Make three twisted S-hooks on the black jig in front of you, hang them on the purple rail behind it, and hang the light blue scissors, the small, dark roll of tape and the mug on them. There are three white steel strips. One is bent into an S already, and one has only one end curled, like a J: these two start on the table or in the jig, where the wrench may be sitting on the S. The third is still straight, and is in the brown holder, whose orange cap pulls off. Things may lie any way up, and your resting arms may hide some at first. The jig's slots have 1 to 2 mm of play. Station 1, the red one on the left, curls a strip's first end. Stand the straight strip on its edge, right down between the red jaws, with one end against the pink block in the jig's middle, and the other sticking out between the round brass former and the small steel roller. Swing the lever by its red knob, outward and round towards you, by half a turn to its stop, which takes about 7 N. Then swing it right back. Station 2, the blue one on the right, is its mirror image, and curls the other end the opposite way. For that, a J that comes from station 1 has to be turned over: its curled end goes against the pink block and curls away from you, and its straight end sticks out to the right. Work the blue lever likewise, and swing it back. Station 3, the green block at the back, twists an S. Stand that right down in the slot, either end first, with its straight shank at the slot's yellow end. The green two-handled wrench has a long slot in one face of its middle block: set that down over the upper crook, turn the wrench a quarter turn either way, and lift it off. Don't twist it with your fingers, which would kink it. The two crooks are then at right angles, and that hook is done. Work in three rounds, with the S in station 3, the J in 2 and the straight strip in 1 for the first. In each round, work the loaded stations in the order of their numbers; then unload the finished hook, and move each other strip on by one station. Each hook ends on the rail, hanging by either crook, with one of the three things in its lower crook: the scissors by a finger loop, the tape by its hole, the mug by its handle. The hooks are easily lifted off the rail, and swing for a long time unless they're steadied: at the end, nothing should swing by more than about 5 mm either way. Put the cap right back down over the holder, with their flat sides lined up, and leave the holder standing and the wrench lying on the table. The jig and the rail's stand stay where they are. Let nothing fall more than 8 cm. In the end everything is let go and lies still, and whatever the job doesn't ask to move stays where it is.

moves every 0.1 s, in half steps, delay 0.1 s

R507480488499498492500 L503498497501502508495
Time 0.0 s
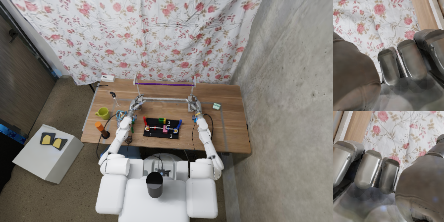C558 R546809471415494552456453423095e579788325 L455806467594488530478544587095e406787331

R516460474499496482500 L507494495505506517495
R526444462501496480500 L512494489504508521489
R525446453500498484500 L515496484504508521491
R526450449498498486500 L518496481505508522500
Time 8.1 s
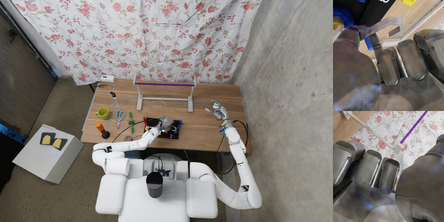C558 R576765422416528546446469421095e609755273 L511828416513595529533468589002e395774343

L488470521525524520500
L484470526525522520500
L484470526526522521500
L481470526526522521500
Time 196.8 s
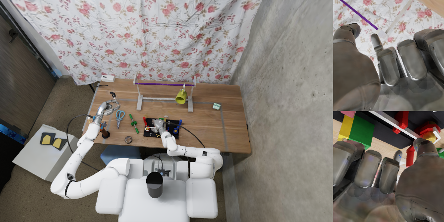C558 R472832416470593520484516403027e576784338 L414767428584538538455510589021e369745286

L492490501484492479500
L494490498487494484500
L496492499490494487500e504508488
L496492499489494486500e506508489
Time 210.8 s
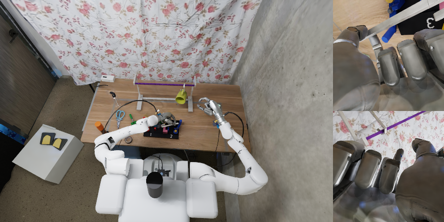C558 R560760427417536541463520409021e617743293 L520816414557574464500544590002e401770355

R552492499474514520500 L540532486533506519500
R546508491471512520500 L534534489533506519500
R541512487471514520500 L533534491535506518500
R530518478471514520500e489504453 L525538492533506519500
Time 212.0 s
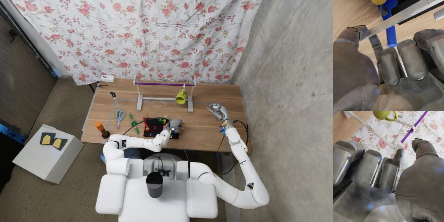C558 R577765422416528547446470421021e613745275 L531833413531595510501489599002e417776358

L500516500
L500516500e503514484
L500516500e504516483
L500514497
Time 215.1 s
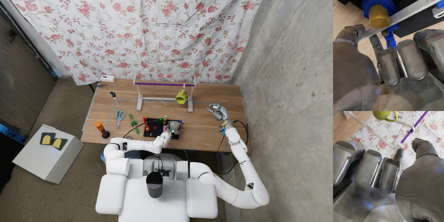C558 R577765422416528547446470421021e613745274 L530842413529595510502489599014e418779354

hold
hold
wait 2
L493474497
L485448493
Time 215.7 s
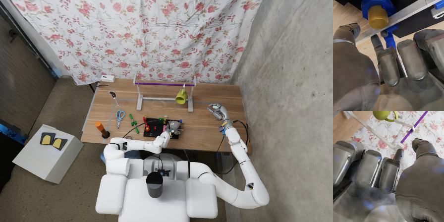C558 R577765422416528547446470421021e613745274 L530842413529595510502489599021e417778355

L474432494502510504500
L465432495504518508500
L446444503507524511505
L438456504507526511505
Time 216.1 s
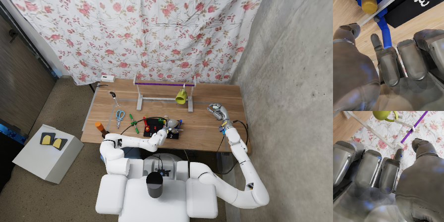C558 R577765422416528547446470421021e613745274 L524830411527596508510489599022e409771359

L435470507506522512500
R492514501500500500507 L433476507507520511505
R485530503500500500507 L429480505505520509500e425442478
R478540505 L418486506504520511500
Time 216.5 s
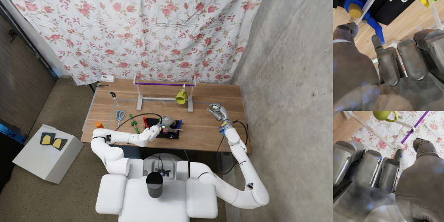C558 R576767422416528547446470421025e613745275 L513825411522597508528486595028e394757360

R488526506 L444490506504512508500
R482536506498498499506 L444492509504510508500
R475550508500498497506 L439494499501516508500
R468564508500496497500 L420496507502516510500
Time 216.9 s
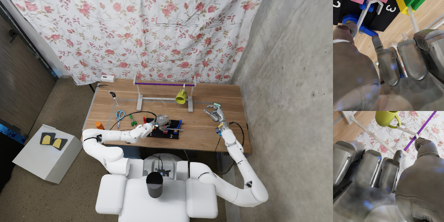C558 R572774423416528546447470421030e613746278 L501823410517598507539486591029e384749355

R478546505 L440496511504510508500
R479542506502492491505 L440500511504510508506
R475546508505486484505 L435500504504514508506
R474556510504482483500 L417502510504514508500
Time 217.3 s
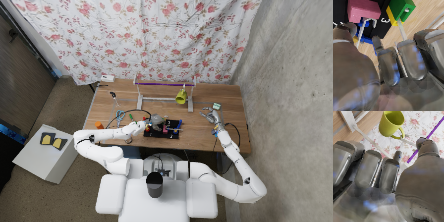C558 R566784423415532542449473418035e614748283 L489822411513599507549487586033e377741349

R485540509502488488500e497520523 L443502510503508505500
R482540509502490488505e494528521 L443504510502510507500
R476546511504486485505 L436506503502516507500
R468556510504482483500 L419508512505514509500
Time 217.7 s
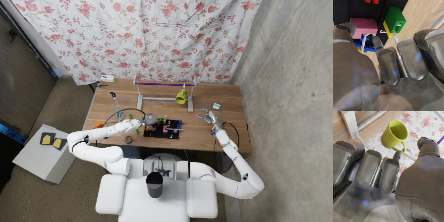C558 R561794424415539534455480413038e614751289 L477823411510599508558488581034e372736344

R481538511502490488500 L442504512504508508500
R480538509502490488500e488534521 L446506510502510507506
R471548510505484484500e484542526 L437510508504516508506
R469556513505482484500 L420514513504516511500
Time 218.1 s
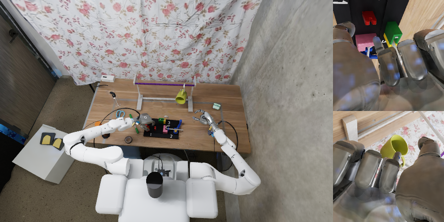C558 R556803425416547527463485408039e613756295 L465825411506599509566489574037e370733340

R482534513503490490500 L446508513502510507500
R480534512503490490500 L449510513503512505500
R471544510505484484500 L441518509504518508500
R467552512504484483500 L429524512504518511500
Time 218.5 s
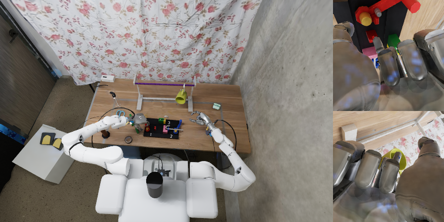C558 R550813426419555520471491405039e610762300 L453828412502599511575492566039e370731340

R480530512503490490500 L453512511502512507500
R481526511503490490500 L463514511502512507500
R480532509503488487500 L467520509504516508500
R480530509502488488500 L467522509504514508500
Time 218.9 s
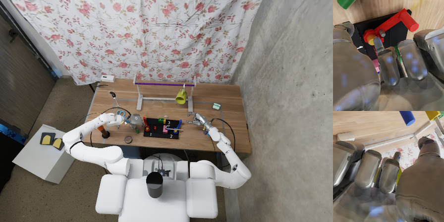C558 R545821427423562513479495402039e607767305 L443831413497599513582495557039e371731342

R484522510503490490500 L475516508503512505500
R488516508503492493500 L481512508502510504500
R495508506 L489506507
R498508506501498496500 L493506505500504503500
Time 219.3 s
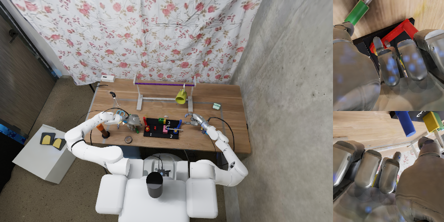C558 R541825427425566509486498401039e605769310 L438835414495599514586497551039e372732345

R495510506501496493500 L495510503502506504500
R492512504501494493500 L493512505502508504500
R493510505502496494500 L495510503500508503500
R493510505502496494500 L495510503500506503500
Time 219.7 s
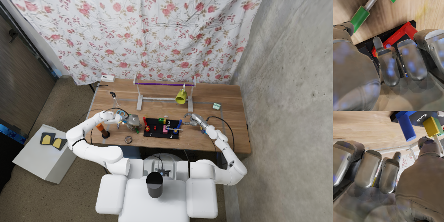C558 R539828428428569507489499401039e605770311 L437837415493599515588499547039e373733347

R495508506501496496500 L495510503502506501500
R498502506 L496506502
R502500504 L498504499
R503500503 L501504498
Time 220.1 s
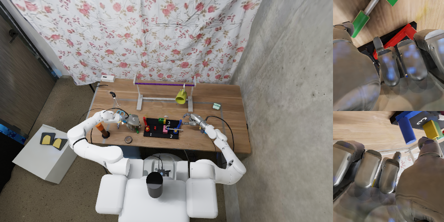C558 R538829428429570506491500400039e604771313 L436838416493598516590499544039e374733348

R503500503 L501504498
R503500503
R503500503 L500502497
R503500503
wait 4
R492510501
R482520503
R478522502
R480516502
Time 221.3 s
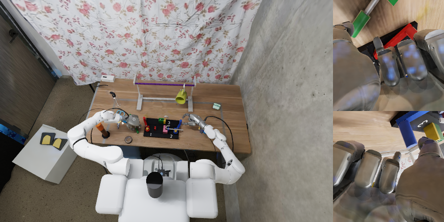C558 R536831428429571506491500400039e603772313 L436838415493598516590499544039e374733349

R485512503
R490506502
R492506504
R492508504
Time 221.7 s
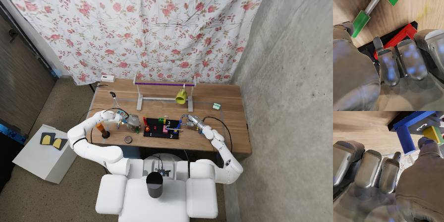C558 R534834429429571506491500400039e601774314 L436838415493598516590499544039e374733349

R487510503
R487510503
R490506502
R496502502502500501460
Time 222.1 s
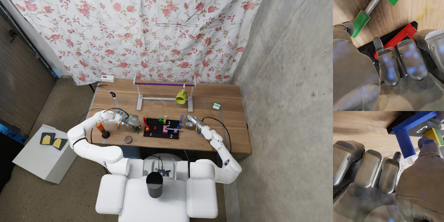C558 R532836429429571506491500400039e600775315 L436838415493598516590499544039e374733349

R499500502502500501460
R499498502500500500486
R499498502500500500486
R499498502500500500486
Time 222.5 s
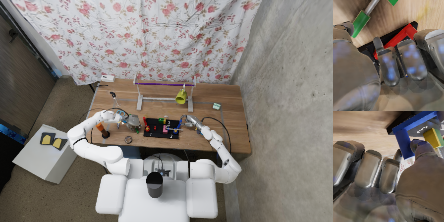C558 R532836429429570506491500400017e599776315 L436838415493598516590499544039e374733349

hold
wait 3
R520500485
R539500470
R548500454
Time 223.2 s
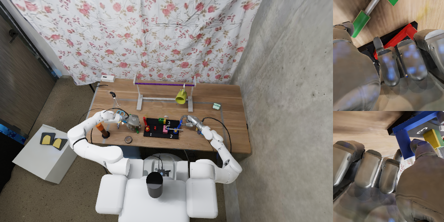C558 R534836428430571506492500400017e600775314 L436838415493598516590499544039e374733349

R544500446
R536500436
R527500432
R515500427
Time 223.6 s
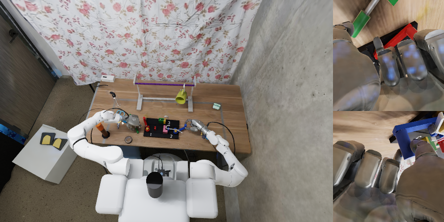C558 R542836417430571506491500400017e606769307 L436838415493598516590499544039e374733349

R506500425
R492500424
R482500427
R470500429
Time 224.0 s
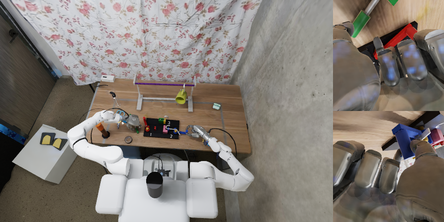C558 R543836404430571507491500400017e610763298 L436838415493598516590499544039e374733349

R460500429
R447500435
R437500439
R423500448
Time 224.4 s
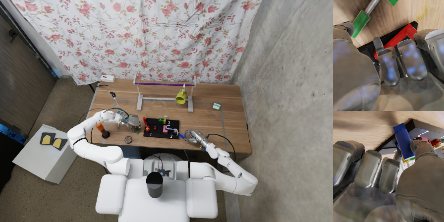C558 R537836393430571508490501401017e611759292 L436838415493598516590499544039e374733349

R417500459e485522470
R423500481e480534476
R428500493
R433498507
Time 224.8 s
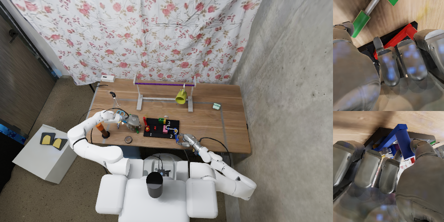C558 R521836386429571506492500400017e609762288 L436838415493598516590499544039e374733349

R433498516
R439500525
R444500532
R468500520
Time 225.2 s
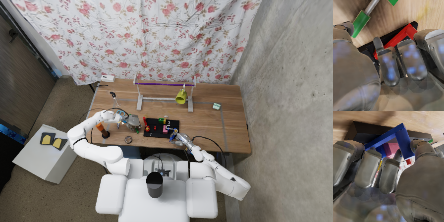C558 R509836389429570506492500400017e604770288 L436838415493598516590499544039e374733349

R491500508
R499500502
hold
R524500486
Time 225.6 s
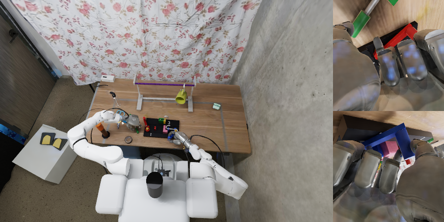C558 R506836391429570506491500400017e603772289 L436838415493598516590499544039e374733349

R547500474
R566500476
R572500484
R572500491
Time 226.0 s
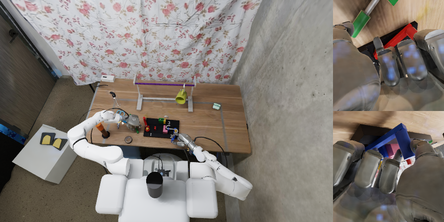C558 R515836387429570505492500400017e607766288 L436838415493598516590499544039e374733349

R573500505
R575500519
R571500524
R565500537
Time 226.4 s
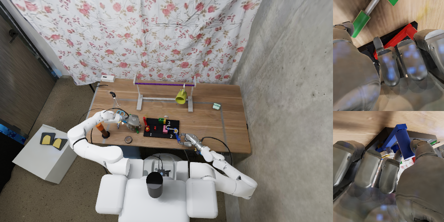C558 R528836388429570505492499400017e610760289 L436838415493598516590499544039e374733349

R561500549
R556500555
R546500568
R530500571
